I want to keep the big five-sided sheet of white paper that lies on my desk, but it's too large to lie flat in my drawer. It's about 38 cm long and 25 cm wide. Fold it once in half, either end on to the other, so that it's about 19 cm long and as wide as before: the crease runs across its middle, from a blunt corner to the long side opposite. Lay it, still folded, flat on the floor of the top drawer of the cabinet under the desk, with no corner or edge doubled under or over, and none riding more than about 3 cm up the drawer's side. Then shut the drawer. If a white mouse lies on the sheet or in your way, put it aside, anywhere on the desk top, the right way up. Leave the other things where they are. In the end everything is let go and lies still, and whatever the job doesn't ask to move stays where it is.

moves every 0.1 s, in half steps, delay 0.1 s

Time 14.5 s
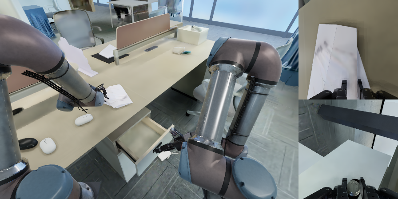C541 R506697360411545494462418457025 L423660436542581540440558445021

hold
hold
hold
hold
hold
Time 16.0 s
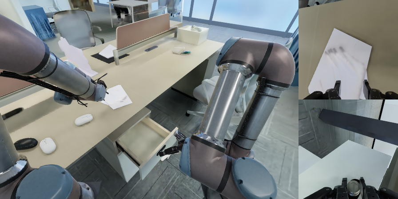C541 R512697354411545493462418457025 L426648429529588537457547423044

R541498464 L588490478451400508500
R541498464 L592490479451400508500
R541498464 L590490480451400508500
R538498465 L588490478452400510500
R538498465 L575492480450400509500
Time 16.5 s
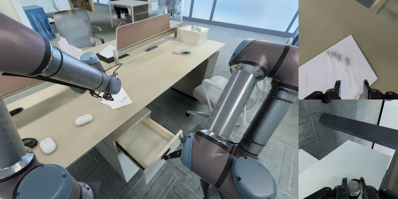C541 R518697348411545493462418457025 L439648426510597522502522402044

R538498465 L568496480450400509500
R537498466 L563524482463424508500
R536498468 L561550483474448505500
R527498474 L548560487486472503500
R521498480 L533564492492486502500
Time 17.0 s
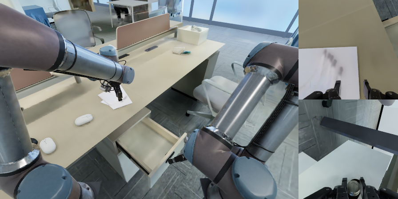C541 R524697343411545493462418457025 L449649423501600503544502410044

R513498489 L519548495497494501500
R509498494 L509532496
R504498498 L505518496
L502510497
L502506497
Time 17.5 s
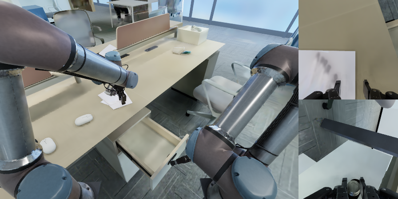C541 R526697341411545493462418457025 L452655423500600501548501412044

L502502497
hold
hold
hold
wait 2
R499498502500502500514 L488512493
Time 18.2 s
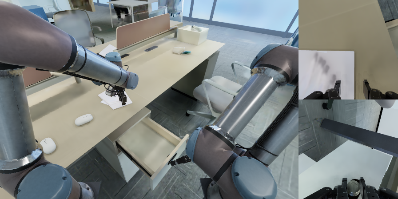C541 R527697341411545493462418457025 L452656422500600500548500412044

R499498502500502500512 L479526485500502500500
R499498502500502500511 L479534485
R499498502500502500512 L484538488
R500500500500500500508 L488530493
L493522496
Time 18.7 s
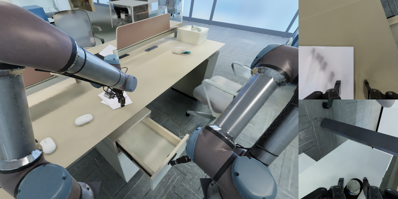C541 R526697341411545494462418457037 L451659421500600500547500412044

L497514498
L498508499
L497506501
hold
hold
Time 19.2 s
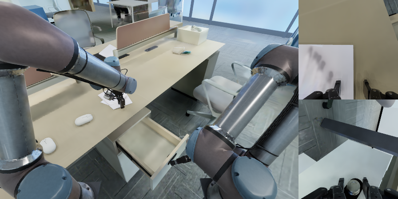C541 R526697341411545494462418457036 L450661420500600500547500412044

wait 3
L502500501
L502502501
L502504501
L502506501
L502506501
L501508498
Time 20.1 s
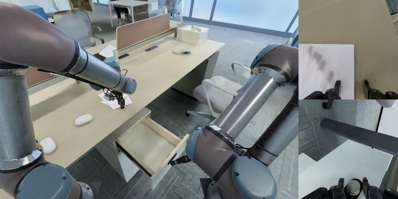C541 R526697341411545494462418457036 L450662420500600500547500412044

L501508498
L501508498
L501508498
L500500500
hold
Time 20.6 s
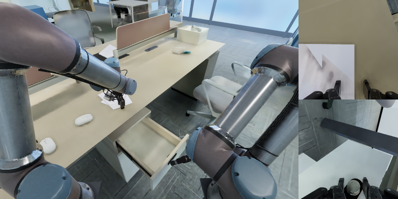C541 R526697341411545494462418457036 L450663421500600501547500412044

hold
L498496499
L500496500
L500496500500500500460
L500494500500500500460
L500494500500500500460
L500494500
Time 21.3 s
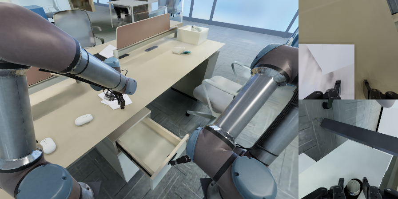C541 R526697341411545494462418457036 L450663421500600500547500412040

L499496497500500500464
L499498497500500500478
L499496497500500500492
L499496497500500500492
L499496497500500500492
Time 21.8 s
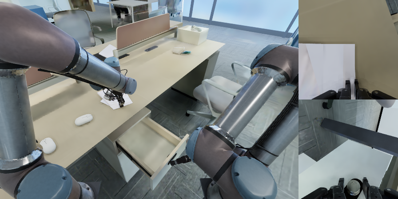C541 R526697341411545494462418457036 L450662420500600500547500412009

L501496498
L501496498
hold
hold
hold
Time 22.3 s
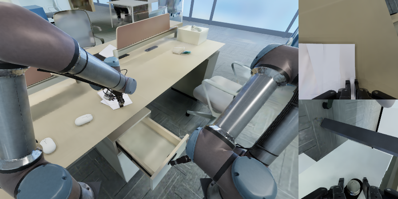C541 R526697341411545494462418457036 L450662420500600500547500412009

hold
hold
hold
hold
L497482505
L495462509
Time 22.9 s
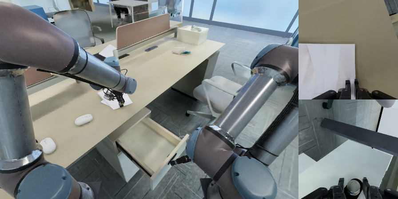C541 R526697341411545494462418457036 L450662420500600500547500412009

L490418517
L486378527
L485346528
L487324529
L495312520500498500492
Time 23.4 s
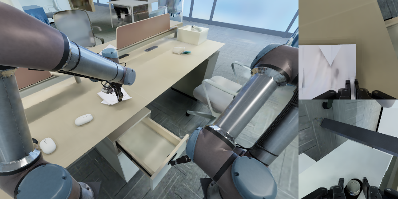C541 R526697341411545494462418457036 L449649423500600500547500412009

L502306513500494500492
L517302499500490500492
L529302487500486500492
L549310469500482500492
L564318452500480500492
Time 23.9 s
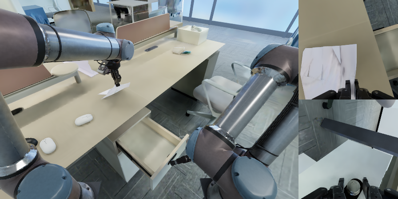C541 R526697341411545494462418457036 L449623424500600500550500413009

L586350428502476501492
L605378407502470501492
L619424389500468500492
L627460379500466500492
L623488378500468500492
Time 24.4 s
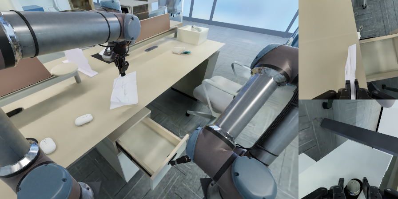C541 R526697341411545494462418457036 L464599413500600500562500421009

L618506382500470500492
L595512405500476500492
L573512425500482500492
L548508452500488500492
L528506473500492500492
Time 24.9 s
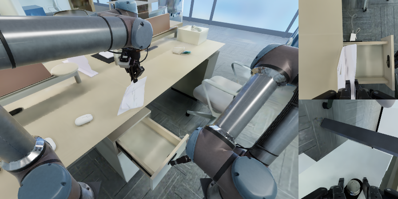C541 R526697341411545494462418457036 L480599397500600500572500431009

L516502486
L506502494
hold
hold
hold
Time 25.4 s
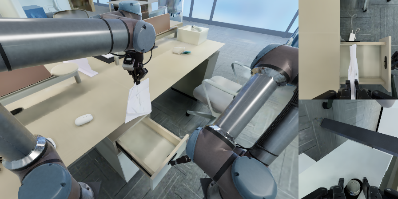C541 R526697341411545494462418457036 L482599395500600500574500433009

hold
hold
hold
hold
hold
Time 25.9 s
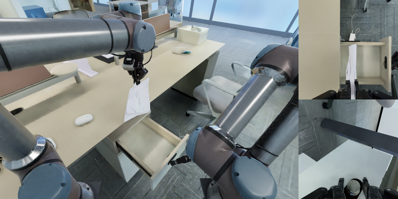C541 R526697341411545494462418457036 L482600395500600500574500433009

hold
hold
hold
hold
hold
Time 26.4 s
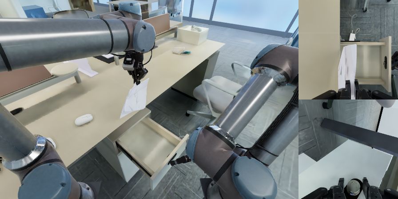C541 R526697341411545494462418457036 L482600395500600500574500433009

hold
hold
hold
hold
hold
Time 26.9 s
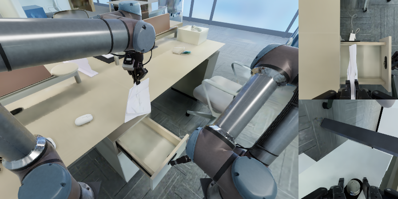C541 R526697341411545494462418457036 L482600395500600500574500433009

hold
hold
hold
hold
hold
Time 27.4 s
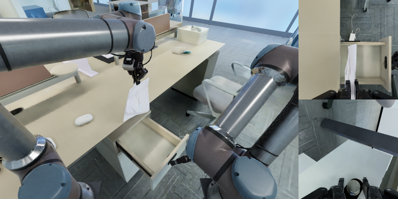C541 R526697341411545494462418457036 L482600395500600500574500433009

hold
hold
hold
hold
hold
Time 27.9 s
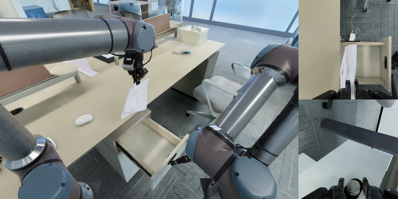C541 R526697341411545494462418457036 L482599395500600500574500433009

hold
hold
hold
hold
hold
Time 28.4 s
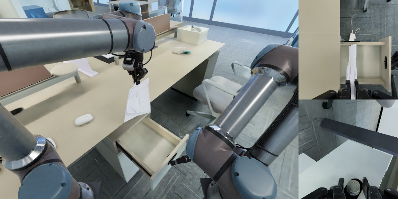C541 R526697341411545494462418457036 L482599395500600500574500433009

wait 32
L500520500
L500542500
L497590501
L496632502
L493666503
L491686504
L491698504
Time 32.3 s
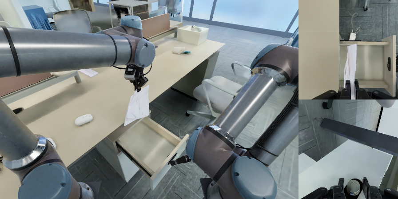C541 R526697341411545494462418457036 L482611395500600500574500433009

L492704502
L494702499
L499698495
L527656467
L557614441
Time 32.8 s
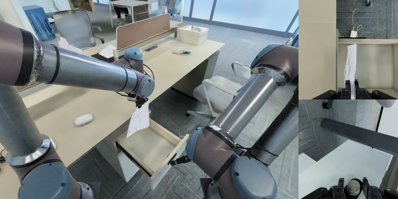C541 R526697341411545494462418457036 L482644396500600500574500433009

L583582417
L601560402
L609558398
L610558396
L608568399
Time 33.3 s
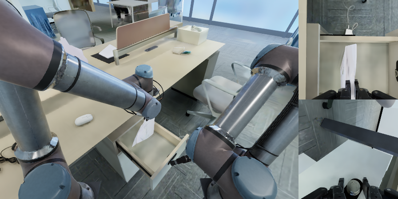C541 R526697341411545494462418457036 L494657384500600500574500433009

L605576400
L595592408
L589604416
L563624438
L542640458
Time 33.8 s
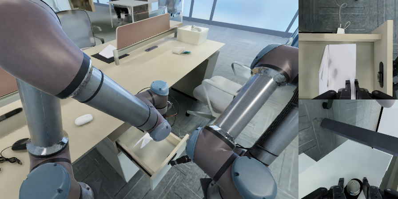C541 R526697341411545494462418457036 L509667371500600500574500433009

L520652479
L504658493
L495658501
L491658504
L491646504
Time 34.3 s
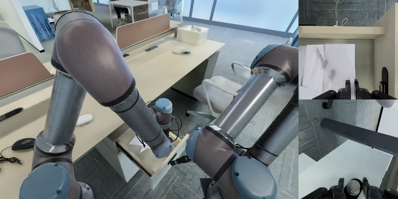C541 R526697341411545494462418457036 L514691367500600500574500433009

L493632503
L496604502
L496580502
L497552501
L497532501
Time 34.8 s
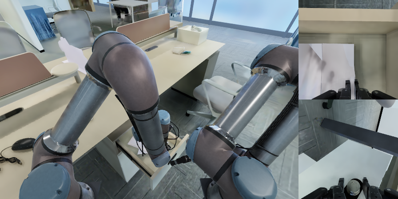C541 R526697341411545494462418457036 L513709367500600500574500433009

L499518502
L499508502
L499504502
hold
hold
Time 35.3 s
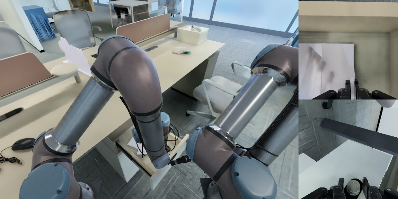C541 R526697341411545494462418457036 L513713367500600500574500433009

hold
L500498500500500500521
L500498500500500500521
L501498498500500500521
L501498498500500500521
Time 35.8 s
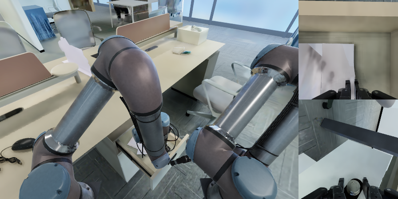C541 R526697341411545494462418457036 L512713367500600500574500433009

L501498498500500500519
hold
hold
hold
hold
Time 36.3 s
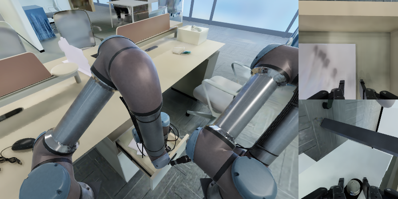C541 R526697341411545494462418457036 L512713367500600500574500433029

hold
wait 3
L499480502
L499458502
L499410502
L500366500
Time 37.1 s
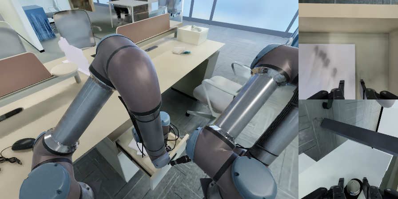C541 R526697341411545494462418457036 L513710367500600500574500433030

L494332499
L489310498
L466304494
L447304491
L421310487
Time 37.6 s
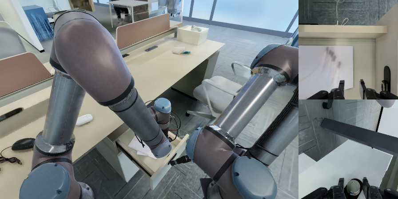C541 R526697341411545494462418457036 L512689367500600500574500433030

L404316484
L392320481
L385322482
L389336482
L394346482
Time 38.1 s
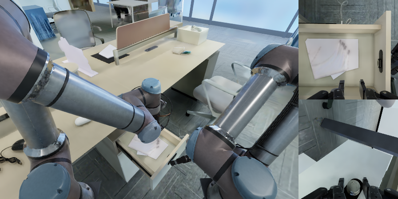C541 R526697341411545494462418457036 L500660365500600500574500433030

L413378485
L433406487
L456440492
L474464496
L488480497
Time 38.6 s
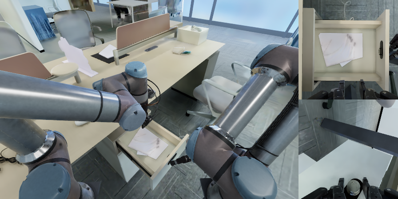C541 R526697341411545494462418457036 L486640363500600500574500433030

L494490499
L498496499
hold
hold
L503504502
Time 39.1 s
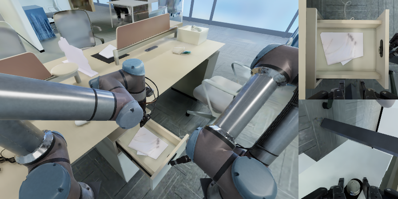C541 R526697341411545494462418457036 L485638362500600500574500433030

L503504502
L502504501
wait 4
R491500506
R483500516
R453500542
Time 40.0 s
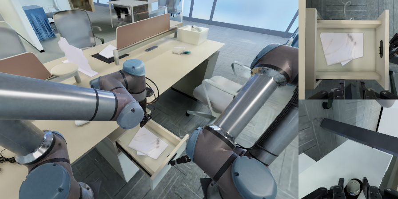C541 R526697341411545494462418457036 L485638363500600500574500433030

R426500568
R404500589
R388500603
R379498611
R373496613
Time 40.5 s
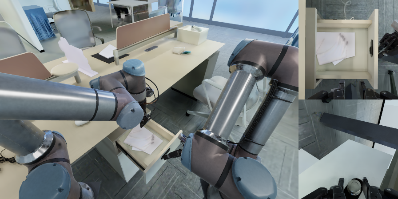C541 R517698350411545493461418458036 L485638362500600500574500433030

R369496615
R369496615
R369496615
R368496614
R369496612
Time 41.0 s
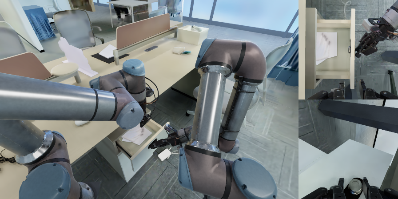C541 R499698367411546494461418457036 L485638362500600500574500433030

R369496612
R376496605
R385496597
R405496580
R421498564
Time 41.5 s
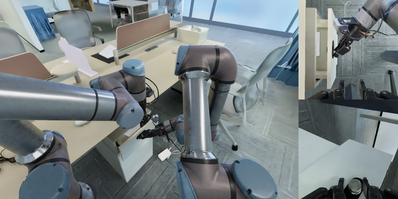C541 R481698384411546494461418457036 L485638362500600500574500433030

R441498546
R459500533
R473500521
R484500511
R491500506
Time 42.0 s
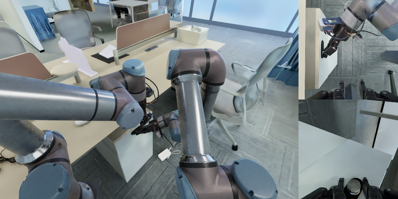C541 R471698392411545494461418457036 L485638362500600500574500433030

R495500501
R500500500
hold
R501500498
R509498494
R511498493
R511498493
